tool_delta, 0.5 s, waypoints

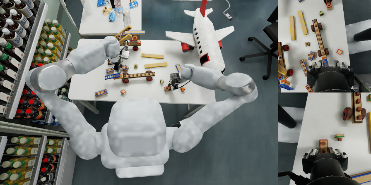R 227 1187 436, -25 97 -3, -12 0 99, 31. L -135 981 495, 4 100 3, -16 4 -99, 41. Camera 1216, -1 95 32, 100 1 0

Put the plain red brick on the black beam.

R563543456500501501469 L500500500500500500500
